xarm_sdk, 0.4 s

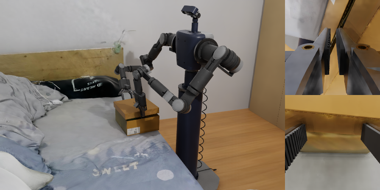R 405 -257 138, 6 75 -66, 99 3 12, 66. L 397 57 156, -23 -28 -93, 37 -91 18, 7. Camera 982 1679 926, -32 -88 -34, -94 34 0
right.set_servo_cartesian([404.9, -257.1, 138.1, 169.6, -48.0, 99.7])
right.set_gripper_position(749)
left.set_servo_cartesian([396.6, 57.5, 155.8, 168.8, 18.2, 18.8])
left.set_gripper_position(81)

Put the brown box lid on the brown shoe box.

right.set_servo_cartesian([400.5, -252.6, 128.7, 169.9, -47.5, 98.9])
right.set_gripper_position(750)
left.set_servo_cartesian([391.7, 58.6, 144.7, 168.4, 18.4, 18.9])
left.set_gripper_position(119)
